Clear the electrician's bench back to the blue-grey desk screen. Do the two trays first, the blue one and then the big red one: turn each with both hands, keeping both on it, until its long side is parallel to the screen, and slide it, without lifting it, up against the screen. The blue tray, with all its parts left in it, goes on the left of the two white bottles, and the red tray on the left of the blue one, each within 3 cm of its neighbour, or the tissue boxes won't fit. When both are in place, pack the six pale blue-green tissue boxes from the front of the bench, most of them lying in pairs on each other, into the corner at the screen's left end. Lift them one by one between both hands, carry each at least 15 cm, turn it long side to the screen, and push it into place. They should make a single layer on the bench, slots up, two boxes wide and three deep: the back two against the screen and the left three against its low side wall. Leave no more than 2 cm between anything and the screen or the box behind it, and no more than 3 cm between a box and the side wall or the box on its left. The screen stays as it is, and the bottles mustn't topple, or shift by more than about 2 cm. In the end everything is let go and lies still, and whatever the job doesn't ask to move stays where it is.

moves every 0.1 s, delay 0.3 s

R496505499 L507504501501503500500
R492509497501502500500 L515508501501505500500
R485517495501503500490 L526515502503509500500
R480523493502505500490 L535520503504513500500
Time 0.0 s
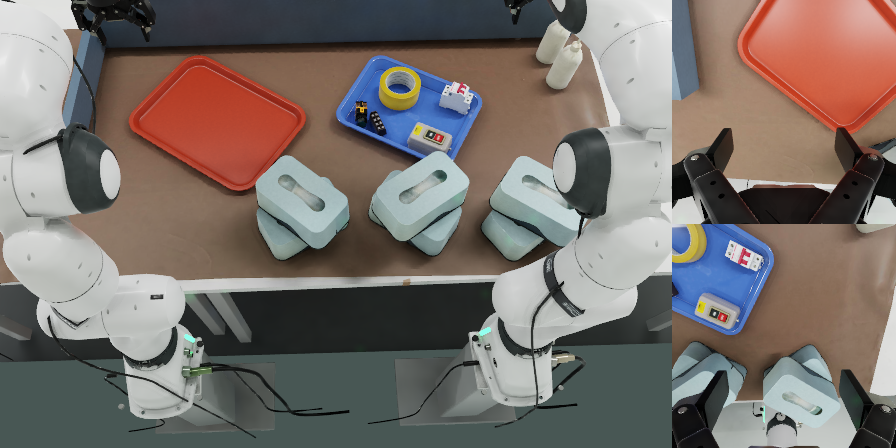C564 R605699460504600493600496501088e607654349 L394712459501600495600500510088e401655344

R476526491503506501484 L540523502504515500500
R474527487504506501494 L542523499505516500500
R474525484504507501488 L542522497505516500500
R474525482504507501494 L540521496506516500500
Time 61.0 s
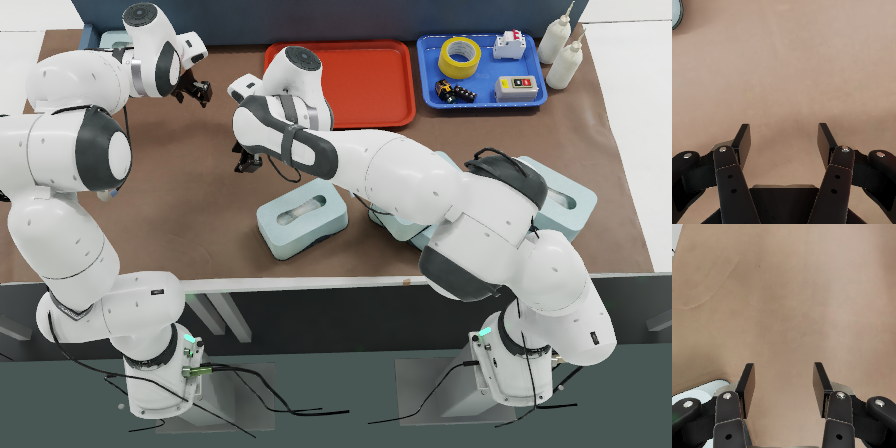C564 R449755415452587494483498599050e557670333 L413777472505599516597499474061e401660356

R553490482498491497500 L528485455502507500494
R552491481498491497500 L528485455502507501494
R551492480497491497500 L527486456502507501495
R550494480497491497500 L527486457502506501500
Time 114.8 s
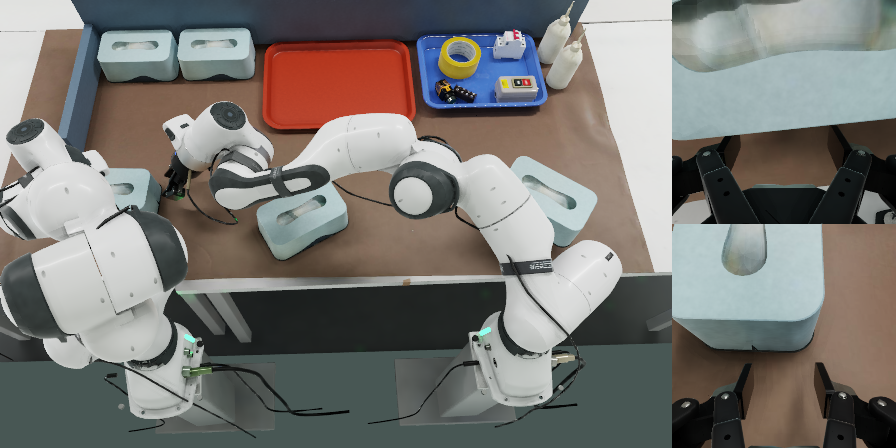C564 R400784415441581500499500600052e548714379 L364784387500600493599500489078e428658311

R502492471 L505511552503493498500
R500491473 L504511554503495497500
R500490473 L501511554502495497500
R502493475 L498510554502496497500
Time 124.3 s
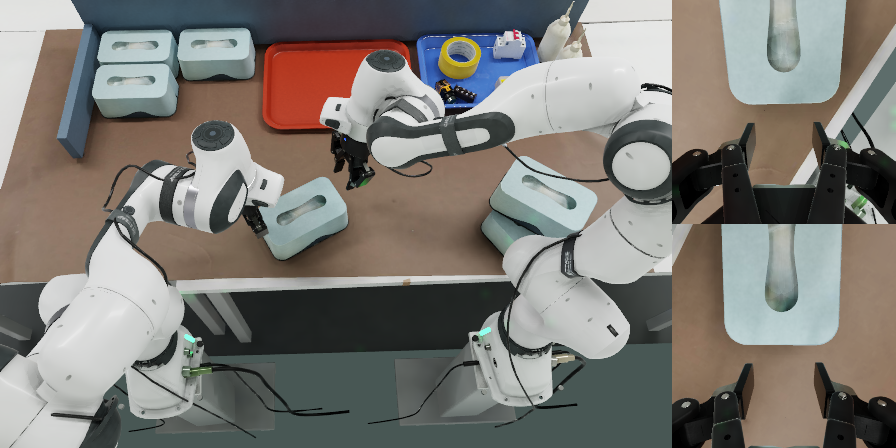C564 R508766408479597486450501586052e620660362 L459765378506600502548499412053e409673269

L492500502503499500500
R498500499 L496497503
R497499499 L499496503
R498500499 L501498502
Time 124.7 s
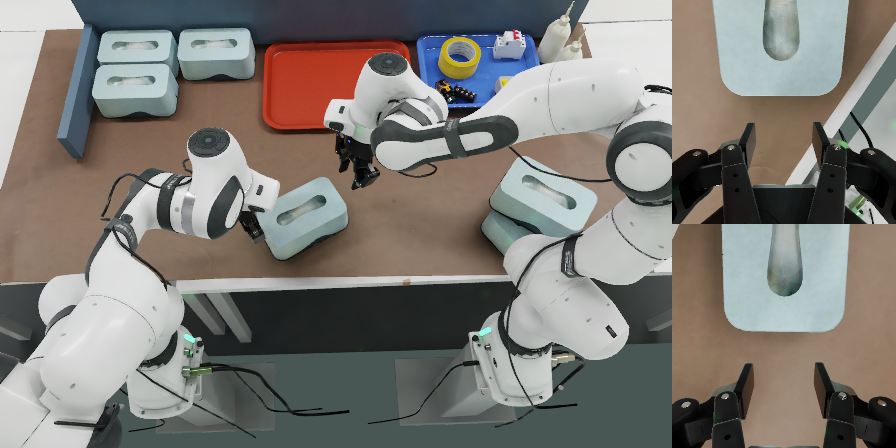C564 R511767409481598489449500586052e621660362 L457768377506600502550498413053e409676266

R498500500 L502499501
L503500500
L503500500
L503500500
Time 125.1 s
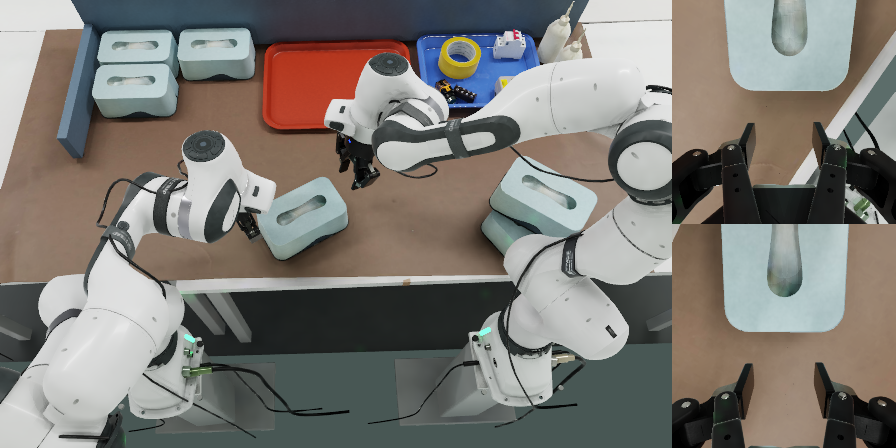C564 R511767409481597489450500586052e621660362 L455767377506600505550501414053e409678263

L503500500
L503500500
L503500500
L503500500
L503500500
L503500500
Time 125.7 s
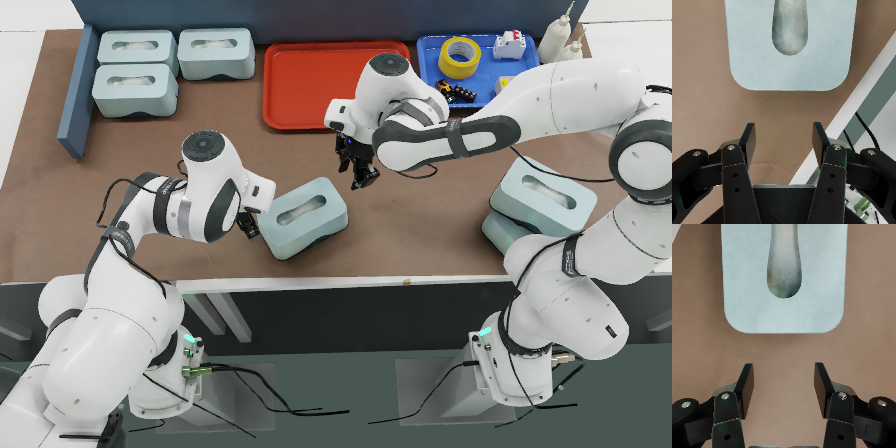C564 R511767409480597489450500587052e622660362 L455767377506600505550501414053e410678264

L502501500
hold
hold
hold
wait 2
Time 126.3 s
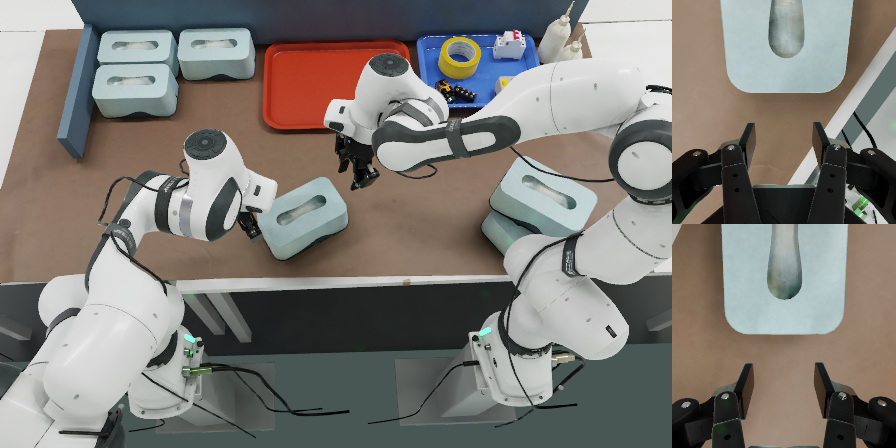C564 R511767409480597489450500586052e621660362 L456767377506600503550500413053e410677265

hold
hold
hold
R500508501 L499507501
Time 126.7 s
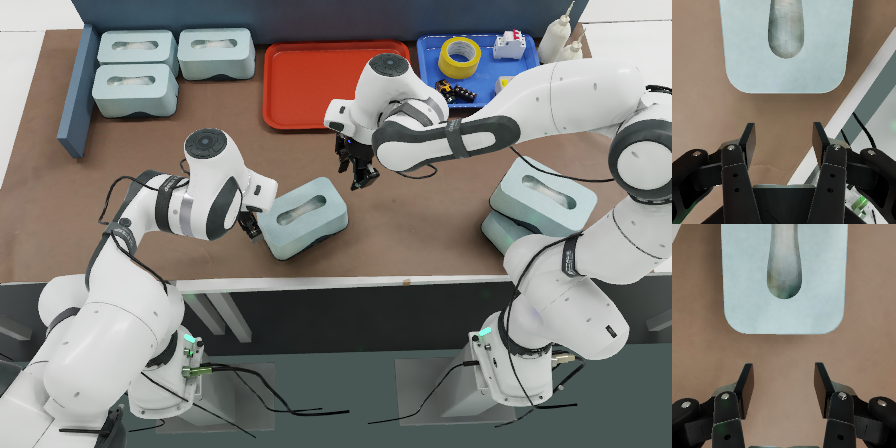C564 R511767409480597488450500587052e621661363 L456767377506600503550499413053e410677265

R500516501 L499516501
R501530500 L499530501
R501540500 L499543500
R502545500 L499551499
R502546502502499498500 L499552498
R499536502503498497500 L503543501
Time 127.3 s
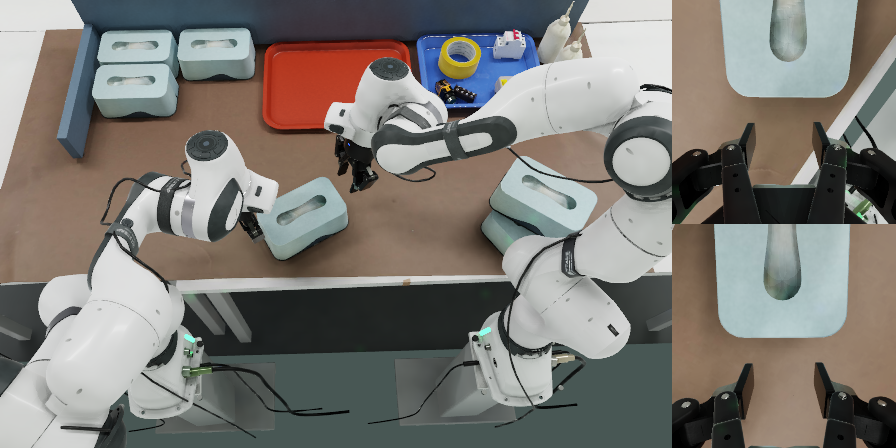C564 R510772408479597487451501587052e620661365 L457770378506600504551500414053e411676266

R495526501504498497500 L508534503
R491512499504497498500 L512520506500501499500
R489503499504498499500 L515510507e515491517
R489496499503498499500 L517500508501501497500e512497509
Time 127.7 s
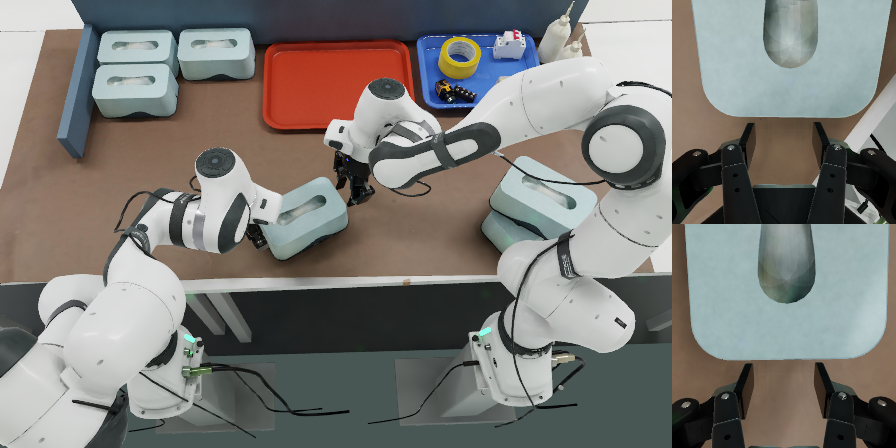C564 R508786406478596485451503587052e615664370 L458783378506600504551501414053e413670273

R486493498503499501500 L521494510503501496500
R481490493502499502500 L526488511504500495500
R475487489501498503500 L531484513505500494500
R469484485500498505500 L536479515506501492500
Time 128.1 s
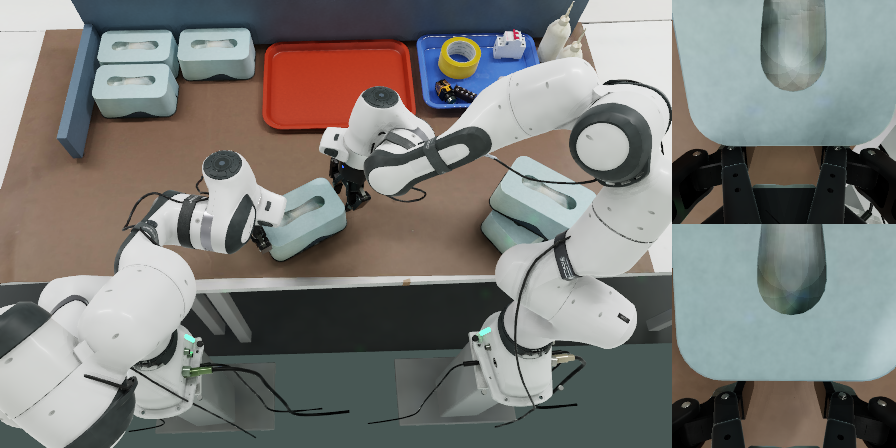C564 R507788405478596485450502587052e612664371 L458786379505600503550500413053e416667278

R463480481499498506500 L541474518506501491500
R461471479499498507500 L543464518507501490500
R460461478499498507500 L545455519507501490500
R461447477499498507500 L544442518507501490500
R460450476499498507500 L543444518507501491500
R460443475498498508500 L541436517508501491500
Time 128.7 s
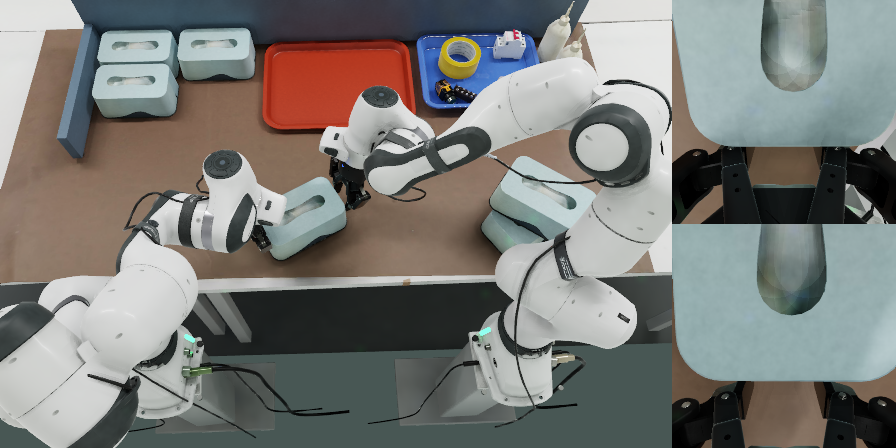C564 R507788406479597486450502587052e612664371 L459786380505600503550500413053e417668278

R460446473497498508500 L540437515509502492500e495518475
R461445471497498508500 L539437513509502492500
R460454471496499508500 L539445513509502493500
R460463470496499509500 L538454512509502493500
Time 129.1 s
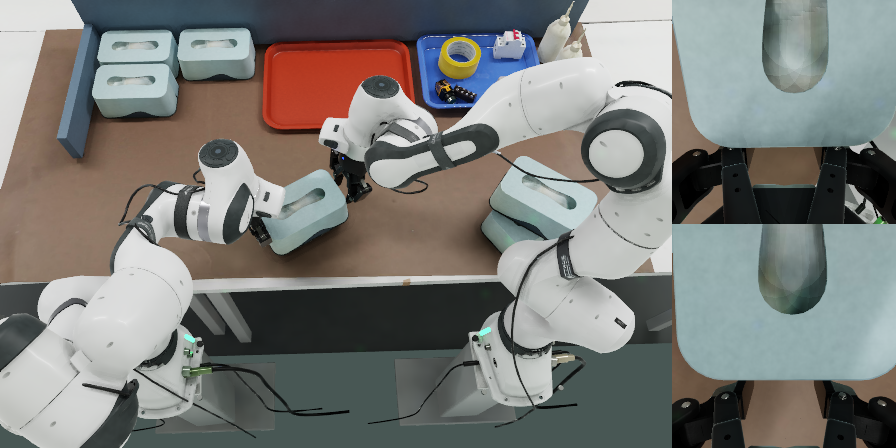C564 R508779407480597488449500586052e615662367 L459778380507600501551498414053e416670274

R460471469495498509500 L538462511508502493500
R460474468495498509500 L539467511507502493500
R461475468495498509500 L539468510507502493500
R461475468495498509500 L539469510507502493500
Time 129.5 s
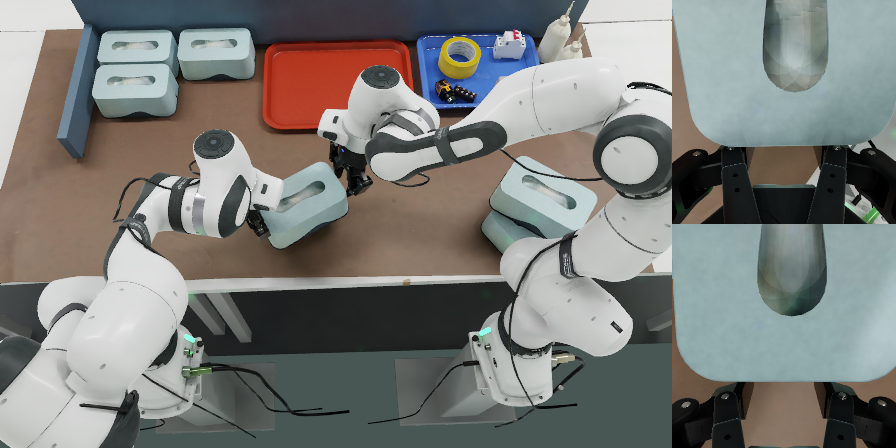C564 R507773408480597489449499586052e617661365 L459773381507600503551499414053e415673271

R461475468495498509500 L539469510507502493500
R461475468495498509500 L539469510507502493500
R455475472495500509500 L533469516507503492500
R449475475495502509500 L527469522507505492500
R440475481494505510500 L517470531507508491500
R432476485494507510500 L509472539507511491500
R427477489495509510500 L504475543507513490500
R434477485496506509500 L512479535506510491500
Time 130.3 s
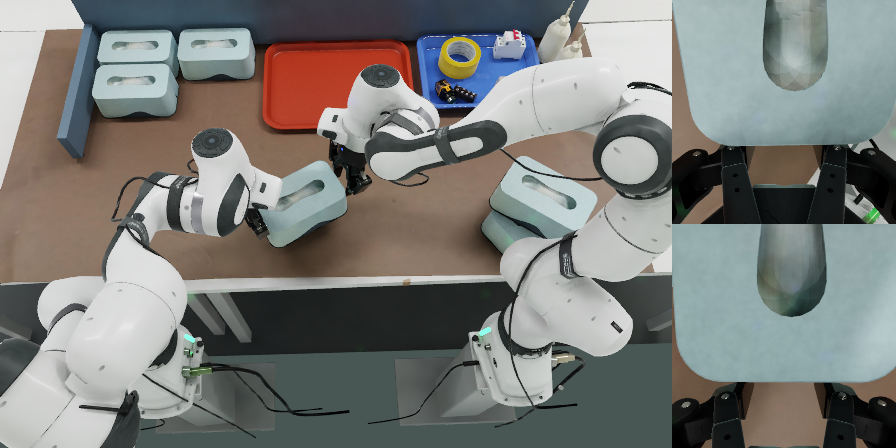C564 R507773408480597489450499587052e616661365 L458772382508600504550499413053e416673271

R433476487497506509500 L513483535505510491500
R432475488497507510500 L512485536505511491500
R428475492497508510500 L508486540504513491500
R434474488497506510500 L515487533503510491500
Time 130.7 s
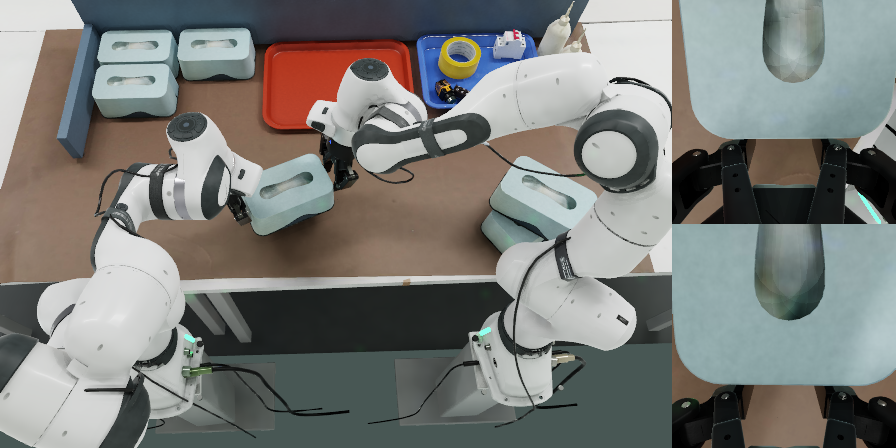C564 R499773412478597489458501591052e610663369 L449769390510599505542500409053e418670274

R433473490497506510500 L514489533502511492500
R432473493497507511500 L514489535502511492500
R428473496497508511500 L510489539502513492500
R434473493497506511500 L517489532501511492500
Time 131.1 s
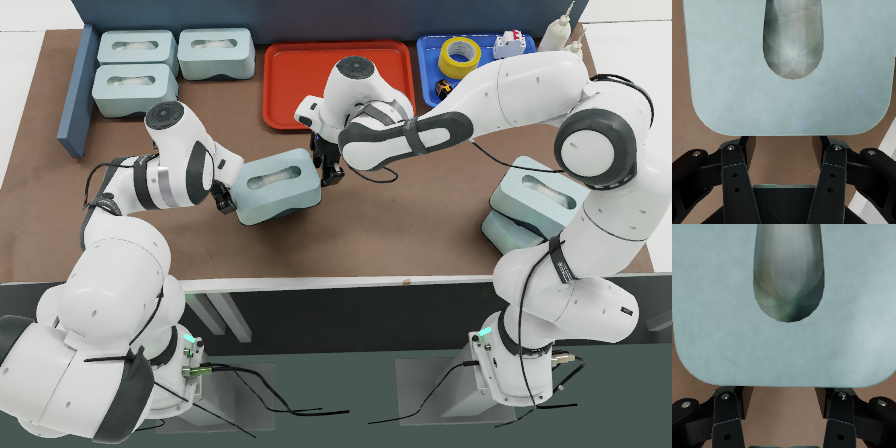C564 R493774415477597490465501594052e604664370 L441769397513599506535501406053e419667280

R432474495497506512500 L515491533500511492500
R430475497497507512500 L514493534500512492500
R426476501497508512500 L509494537500513492500
R431477498497506512500 L516495530499510493500
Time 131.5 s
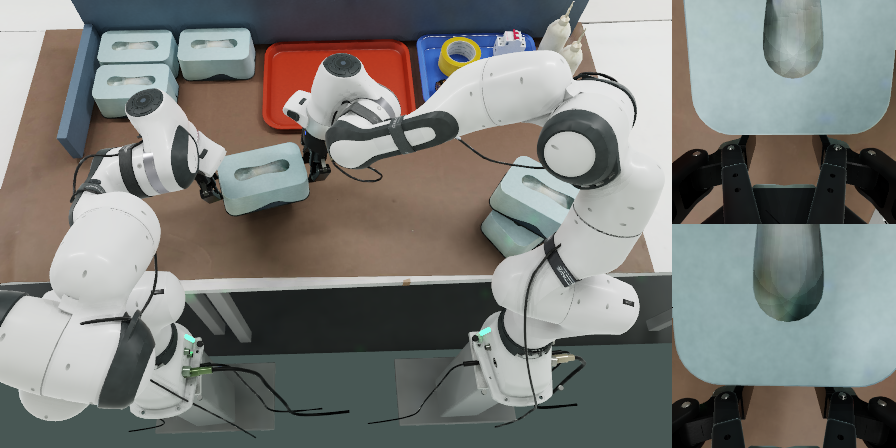C564 R486773419477597493473500596052e598665372 L433769405516599506527501404053e419662290

R430479501497506513500 L515496530498511493500
R429480504496507513500 L514497532498511493500
R424479507496508513500 L510497536498513492500
R430479504496506513500 L516497529498511493500
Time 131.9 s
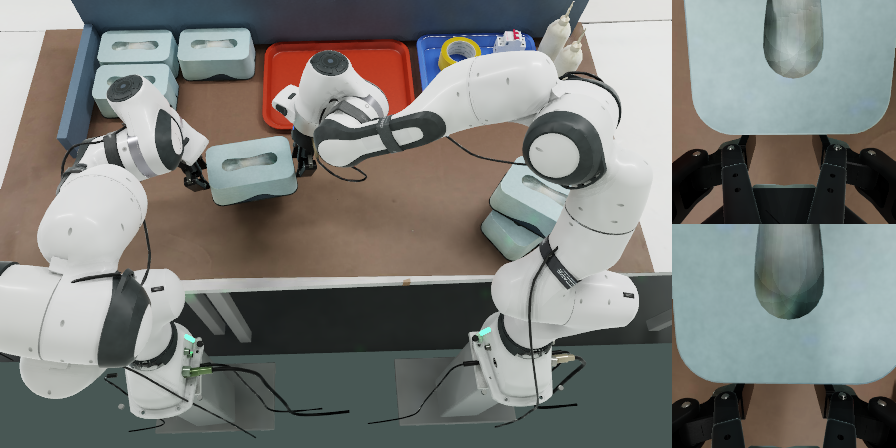C564 R480772421476597496481499598052e594667373 L426770412518598505520501402053e418658298

R429479506497507512500 L515499529498511493500
R428480509497506512500 L515500530497511493500
R425479512497507511500 L511499533497511493500
R431478508497505511500 L518499524497509493500
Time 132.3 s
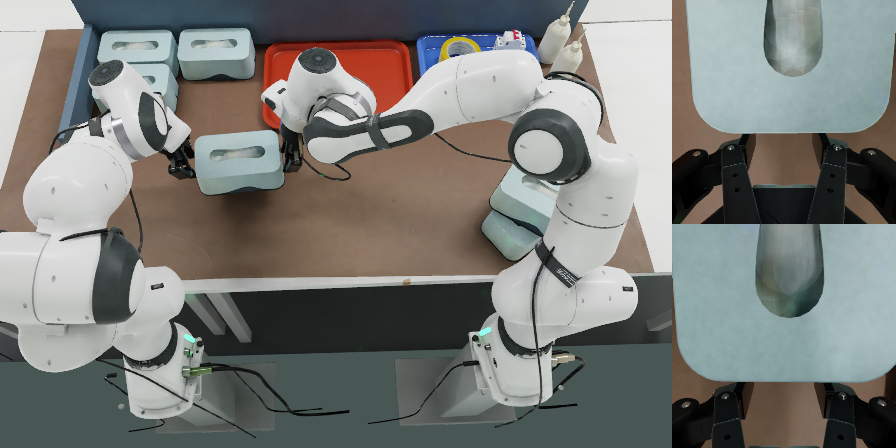C564 R473772425474596498489499599052e590670376 L419770420521598504512501401053e415655309

R430479511497503511500 L517500524497508494500
R429480514497501511500 L516500523496506494500
R430485515497500510500 L516503522496505495500
R432490514497500510500 L516507521496504495500
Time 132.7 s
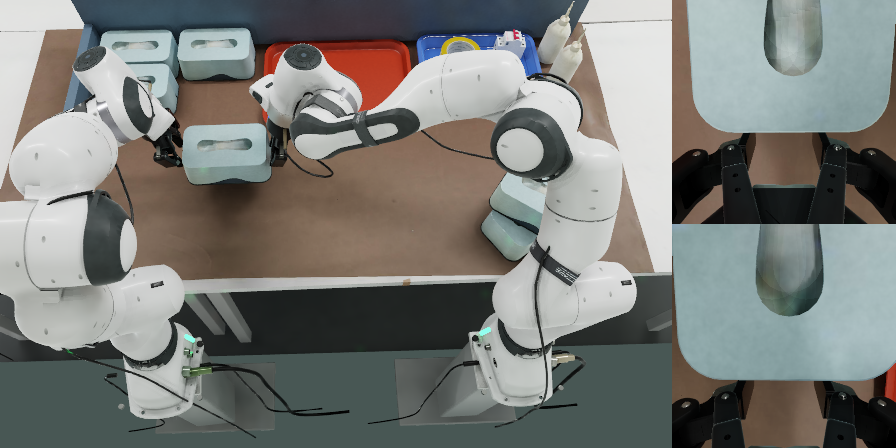C564 R465772429473596500495499600052e584675379 L411770428523597503505502400053e411653319

R441501508497500510500 L521517514496504495500
R450510504498500509500 L526526509497504496500
R460512500498500508500 L529528505498504497500
R465510499499500508500 L529527503498503497500
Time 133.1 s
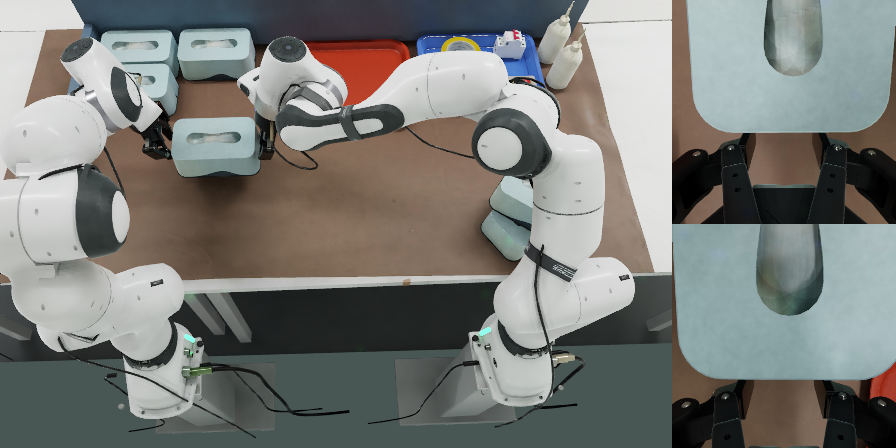C564 R458774435473596500496499600052e579681383 L404772434523597502504501400053e407653328

R466499499499500509500 L530518502499503498500
R471495499500500508500 L527513501500503498500
R474493500500500507500 L525510501
R475490499501499506500 L524507500
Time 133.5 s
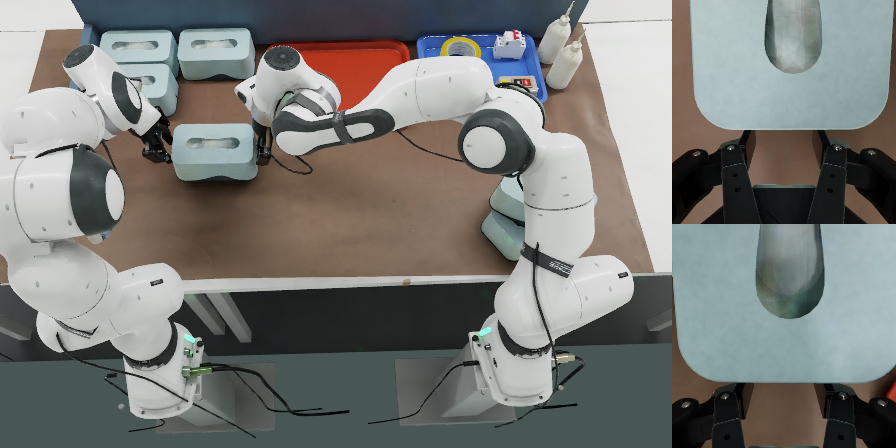C564 R456783436474597498497501600052e576687386 L402780435524597500504499400053e404654335

R478491500501499506500 L522508499500502499500
R479492500501499505500 L520508499
R482493501500499505500 L519508499
R483495501500500505500 L518508499
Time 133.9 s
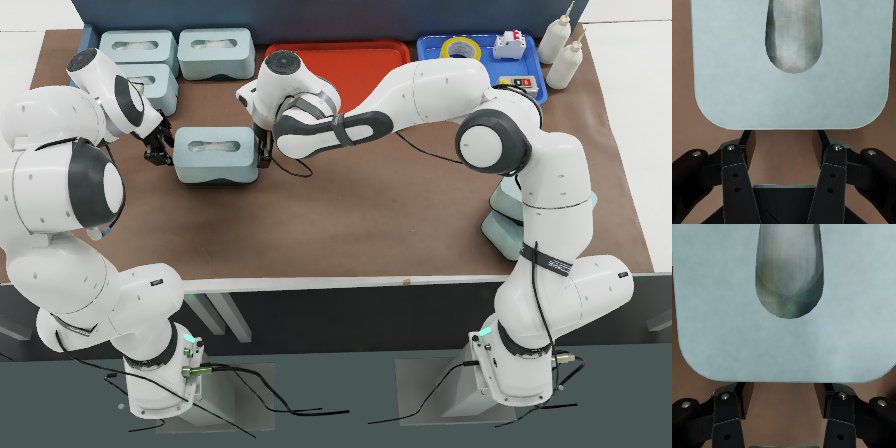C564 R456786436474597498497501600052e575688387 L402783436524597500503499400053e403654338

R485496501500500504500e494504500 L517508499501501500500
R487498502500500504500 L515508499
R488498502500500503500 L514509498
R488496501500500503500 L515508497
